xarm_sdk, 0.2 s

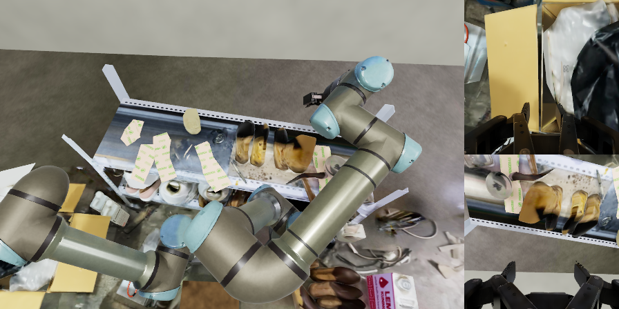R 377 -274 948, 47 0 -88, 0 100 0, 88. L 66 878 416, 0 0 -100, 3 100 0, 43. Camera -174 44 1605, 48 -2 -88, -1 -100 2
right.set_servo_cartesian([376.6, -274.4, 948.5, 179.7, 27.9, 179.9])
right.set_gripper_position(850)
left.set_servo_cartesian([66.2, 877.5, 415.7, -179.7, -0.1, 178.0])
left.set_gripper_position(420)

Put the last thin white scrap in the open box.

left.set_servo_cartesian([102.0, 821.1, 461.1, -179.7, -0.1, 175.5])
left.set_gripper_position(424)
